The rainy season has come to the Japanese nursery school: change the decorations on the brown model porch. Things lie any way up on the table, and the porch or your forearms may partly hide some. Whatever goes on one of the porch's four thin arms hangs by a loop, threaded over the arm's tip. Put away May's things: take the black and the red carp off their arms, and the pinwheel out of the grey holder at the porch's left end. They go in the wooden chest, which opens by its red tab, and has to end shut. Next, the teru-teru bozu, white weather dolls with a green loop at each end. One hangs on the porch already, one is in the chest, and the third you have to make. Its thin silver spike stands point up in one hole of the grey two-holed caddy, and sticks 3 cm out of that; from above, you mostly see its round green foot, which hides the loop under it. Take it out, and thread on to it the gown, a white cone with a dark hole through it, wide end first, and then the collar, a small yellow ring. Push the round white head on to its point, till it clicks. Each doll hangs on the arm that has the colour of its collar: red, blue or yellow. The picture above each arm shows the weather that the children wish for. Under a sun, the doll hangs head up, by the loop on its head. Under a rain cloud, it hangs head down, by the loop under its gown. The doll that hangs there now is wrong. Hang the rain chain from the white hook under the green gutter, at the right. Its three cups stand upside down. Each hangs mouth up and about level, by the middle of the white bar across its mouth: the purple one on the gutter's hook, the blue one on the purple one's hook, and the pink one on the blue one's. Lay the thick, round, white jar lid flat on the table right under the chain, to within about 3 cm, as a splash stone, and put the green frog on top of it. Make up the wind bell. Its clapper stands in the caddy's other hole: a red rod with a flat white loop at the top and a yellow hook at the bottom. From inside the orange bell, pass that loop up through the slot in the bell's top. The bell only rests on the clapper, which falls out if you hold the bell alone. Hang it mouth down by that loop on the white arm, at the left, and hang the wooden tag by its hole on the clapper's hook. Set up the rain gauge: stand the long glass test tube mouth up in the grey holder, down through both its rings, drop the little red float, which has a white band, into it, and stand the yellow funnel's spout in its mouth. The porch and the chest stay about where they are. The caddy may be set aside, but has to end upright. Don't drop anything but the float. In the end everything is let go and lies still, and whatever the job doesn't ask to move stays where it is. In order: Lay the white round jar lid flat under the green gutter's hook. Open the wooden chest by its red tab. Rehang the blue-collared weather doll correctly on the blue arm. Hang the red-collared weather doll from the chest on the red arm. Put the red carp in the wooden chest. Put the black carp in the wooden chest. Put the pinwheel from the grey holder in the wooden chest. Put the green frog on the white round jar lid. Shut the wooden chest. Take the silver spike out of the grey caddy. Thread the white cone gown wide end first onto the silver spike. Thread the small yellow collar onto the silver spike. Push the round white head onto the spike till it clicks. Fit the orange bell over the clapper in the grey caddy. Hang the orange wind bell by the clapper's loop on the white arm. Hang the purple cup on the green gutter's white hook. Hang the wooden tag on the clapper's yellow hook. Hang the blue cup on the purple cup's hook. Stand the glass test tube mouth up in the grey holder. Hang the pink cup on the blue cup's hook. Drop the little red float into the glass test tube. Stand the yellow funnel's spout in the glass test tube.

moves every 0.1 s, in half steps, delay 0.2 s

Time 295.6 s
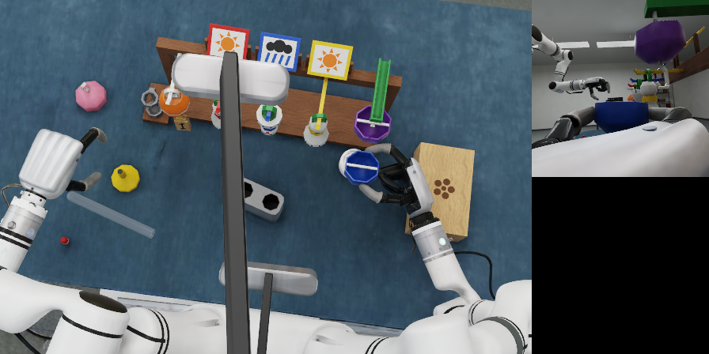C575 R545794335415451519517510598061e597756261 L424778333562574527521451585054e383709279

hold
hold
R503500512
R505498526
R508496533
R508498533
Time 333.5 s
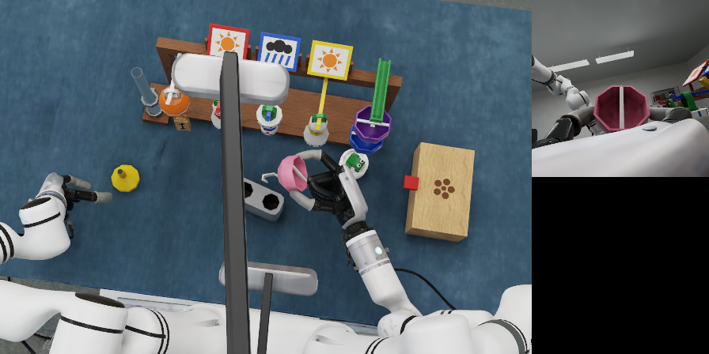C575 R512778325417449521511522597061e598756259 L412822329572562532431560540073e381718272

hold
L496500500500500502500e500502498
L490500501503502506500e500502498
L478500505505502509500e500500500
L468500506505502511500e500498498
L457496511506504517500e500498498
L443492515508506521500e500496498
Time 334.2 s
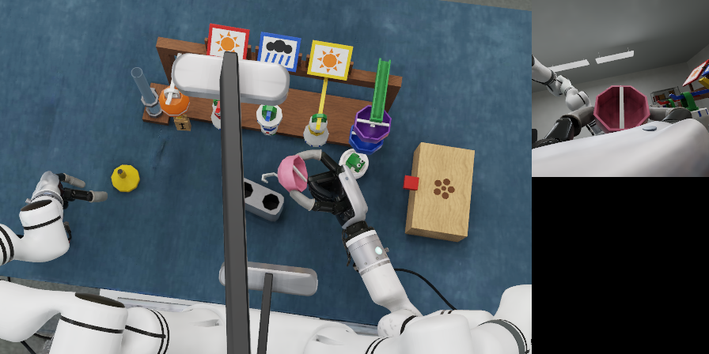C575 R512778325417449521511522597061e598756259 L409822330569565532428555542073e381718272

L438488519511506525500e500494496
L434484520513508527500e500494496
L436478523515510528500e500494496
L433472526516512530500e500494496
L437466529518514530500e500492496
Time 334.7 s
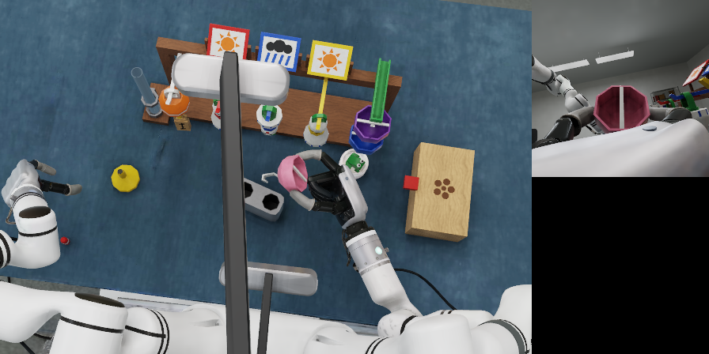C575 R512778325417449521511522597061e598756259 L393818335555575536421533552073e380716271

L443458531520516532500e500492496
L453454532520518532500e499494494
L464448534522522530500e499492494
L474444533522524530500e499490494
L485444530521526528500e500492496
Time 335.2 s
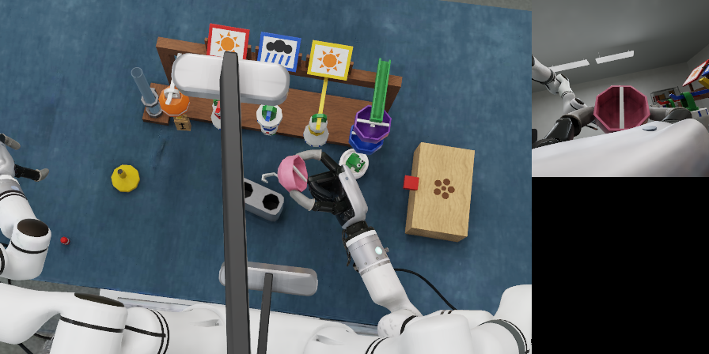C575 R512778325417449521511522597061e598756259 L381807344540581543427500568073e380715270

L501444528523528526500e500492496
L515444524521532524500e499492494
L530446519520534520500e499490494
L542450513520534518500e500492496
L553458504518536516500e500494496
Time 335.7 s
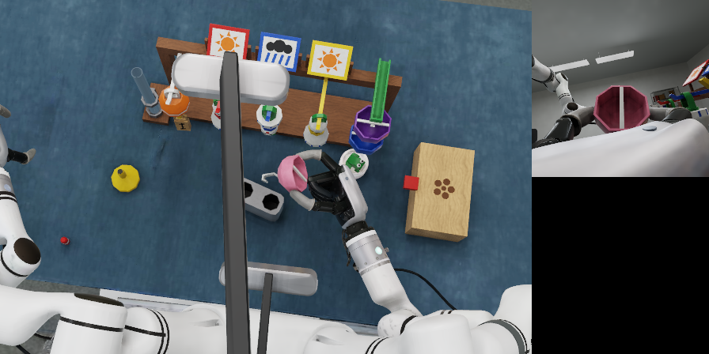C575 R512778325417449521511522597061e598756259 L383792351536579549450472582073e380712269

L560462497516538512500e499492494
L565466486513538511500e499490494
L568470480513536507500e500492496
L571476474511536505500e500494496
L571482466506534503500e500492496
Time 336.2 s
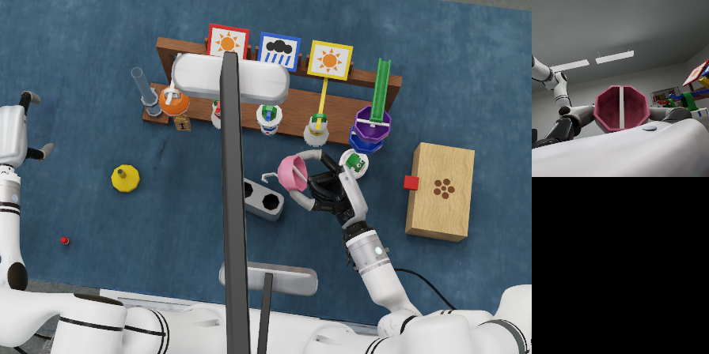C575 R512778325417449521511522597061e598756259 L399782350545576547483456588073e380710268

L566486462506532501500e500492496
L562488461504530500500e500494496
L556490459502528500500e500494496
L548492460502526498500e500494498
L540494463502520498500e500498498
